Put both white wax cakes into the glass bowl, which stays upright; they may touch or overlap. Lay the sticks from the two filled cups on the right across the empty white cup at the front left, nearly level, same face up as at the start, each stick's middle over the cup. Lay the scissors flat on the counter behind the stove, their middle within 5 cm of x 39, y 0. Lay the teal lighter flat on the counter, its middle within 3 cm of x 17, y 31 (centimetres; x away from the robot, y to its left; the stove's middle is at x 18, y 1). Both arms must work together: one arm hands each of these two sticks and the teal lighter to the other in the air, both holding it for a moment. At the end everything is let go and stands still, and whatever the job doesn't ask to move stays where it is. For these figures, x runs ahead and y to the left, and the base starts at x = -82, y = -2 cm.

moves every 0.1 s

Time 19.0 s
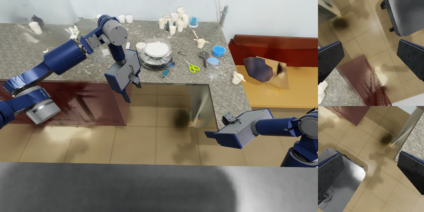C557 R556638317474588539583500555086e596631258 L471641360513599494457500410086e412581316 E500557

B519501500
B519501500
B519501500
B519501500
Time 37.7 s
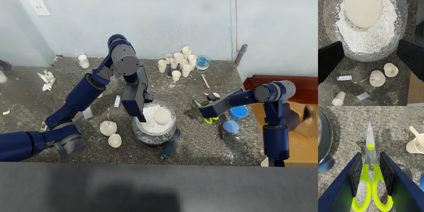C557 R553653345476589539584500554027e596627263 L486637330515599498490500400086e430602296 E500557

R492497556501501500490 L457505497500505499500e471517493
R485499555501502500490 L457505496499505498500
R473502548 L457508497499505499500
R464504542500501500490 L458510497500505499500
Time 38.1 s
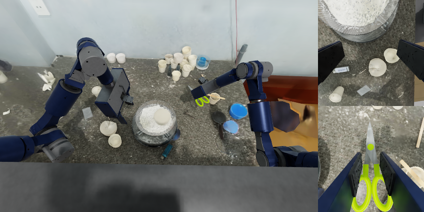C557 R547653368477589540586499551027e588618278 L467640329517599497482500402086e416609293 E500557

R455507532 L459515497500505499500
R450509524500501500490 L460519497499505499500
R446510517501502500490 L464523497499504499500
R444510512 L466527497499504499500
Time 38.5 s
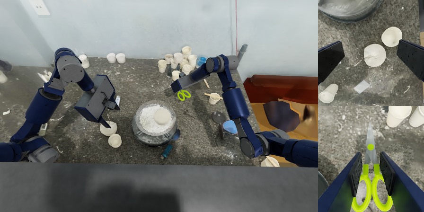C557 R527658380478589541587499550027e573610286 L450648328518598494474499403086e402614288 E500557

R450510508 L472527497499504499500
R456508507500501501490 L477526497500504499500
R470504505 L485518498
R482502503 L491511499499501500500
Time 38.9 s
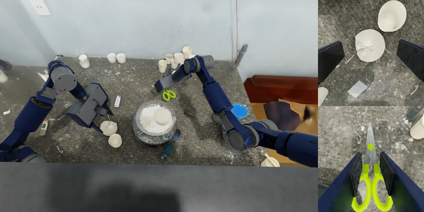C557 R508662382477589541587500549027e561601289 L440658327519598493469499405086e392617281 E500557

R492501502 L496505500
R498499501
hold
hold
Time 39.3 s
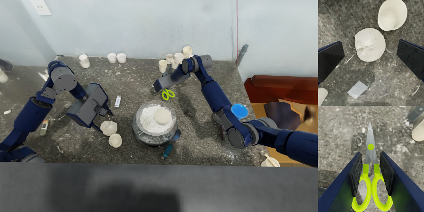C557 R507662383478588541587500549027e560600290 L439659327519598492468499405086e391618281 E500557

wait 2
R499504500 L500504500501498500500
R499508500 L500509500501496500500
R498513501 L500516500500493500500
R498517502 L501521500500491500500
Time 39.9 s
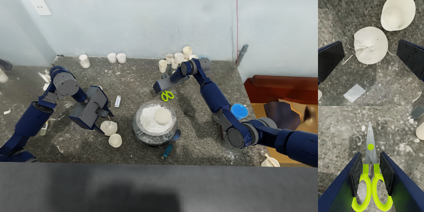C557 R506667384478588541587500548027e560599290 L440664328520598495475500403086e391620278 E500557

R498518502 L500523499500495500500
R497518502 L500522500
R498516502 L500519500
R498514502 L500517500
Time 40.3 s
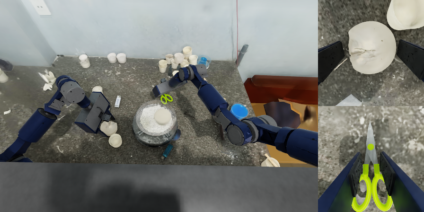C557 R505675385478588541588500548027e559598291 L440673328521598496479500402086e391622274 E500557

R498509501 L500512499
R499504501 L500507499
L500503500
hold
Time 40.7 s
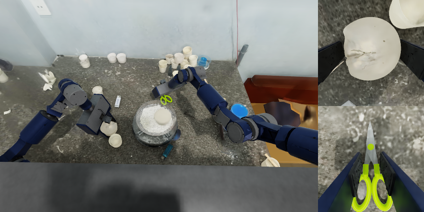C557 R505677385478588541588500548027e559596292 L440676328520598495479500402086e390622273 E500557

hold
hold
R500500500500500500508 L499500500500500500460
L500500500500500500460
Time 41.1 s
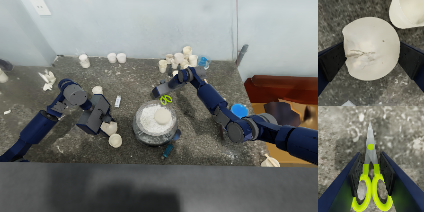C557 R505677385478588541588500548027e559596292 L440676328520598496478500402071e390622273 E500557

L500500500500500500460
L500500500500500500460
L500500500500500500460
R500493500 L500495500
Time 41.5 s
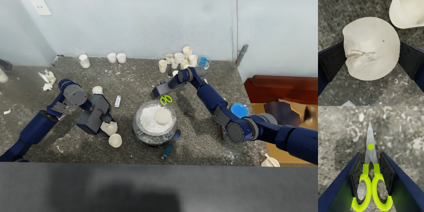C557 R505676385478589541588500548027e559596292 L440676328521598496478500402071e390622273 E500557

R500487499 L500491500
R501473499 L500482500
R501461499 L500473500
R511456492500497500500 L500466501
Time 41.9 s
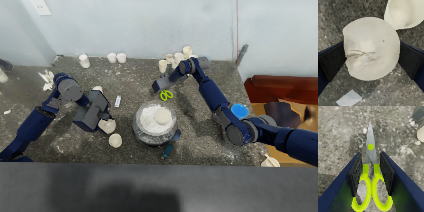C557 R505665385477588541587500549027e559598291 L439669328520598496478500402071e390621275 E500557

R522454485500495500500 L500462501
R534468476500492500500 L502460501
R543482469500488501500 L504460501
R547489469500488501500 L511463502
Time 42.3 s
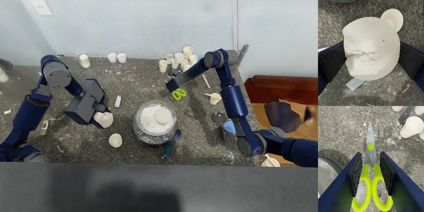C557 R520649373470588538579500562027e573609286 L440651328520598495478500402071e395616283 E500557

R549493470500488500500 L518466502
R552493476500487500500 L526474503501498503490
R555494482500487500500 L533481504501495506490
R557496490500488501500 L537489504501494506490
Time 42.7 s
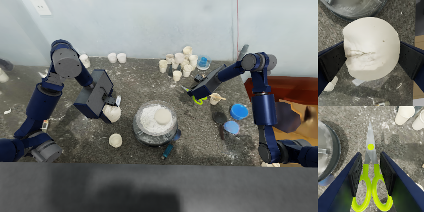C557 R543646364463587531564500577028e592615283 L453641329515599497483500401071e407611291 E500557

R557497497500488501500 L539495504501495506490
R557498505501487500500 L539498503501495506490
R557499510501487500500 L539498503501494506490
R557499512500488501500 L539499504501494506490
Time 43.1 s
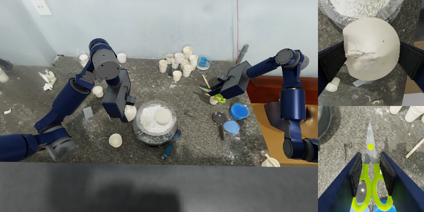C557 R567646365457587524547499588028e609611284 L469641330504600499492499400071e422606295 E500557

R557500513500488501500 L539499504501495506490
R547507511500490501500 L535499503500496505490
R538515509500491500500 L531498503501496504490
R521515505500494500500 L521498502501497503490
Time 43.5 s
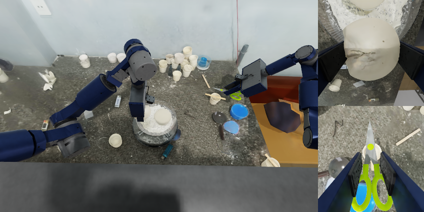C557 R585650369453587517533499594028e618604288 L482641331497600500498500400071e434599296 E500557

R505513501500497501500 L513498501500498502490
R500508500 L505499501
hold
hold
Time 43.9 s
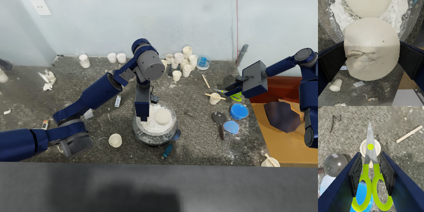C557 R587653370452586516531499595028e619603288 L485641331496600500500500400071e437597296 E500557

hold
R494499500499501499490 L500500500
R488499501499503499490 L500501500
R475500504500508500490 L500502500
R463499507500511499490 L500503500500501500490
